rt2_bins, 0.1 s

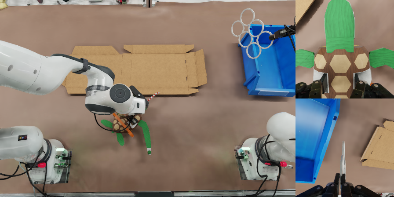R 463 -538 330, 30 33 -90, -34 91 22, 4. L 163 124 78, -1 3 -100, -74 -68 -1, 47. Camera -96 21 1036, 36 0 -93, -1 -100 0

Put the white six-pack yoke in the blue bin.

0 125 117 128 130 129 120 254 128 128 128 128 128 129 234
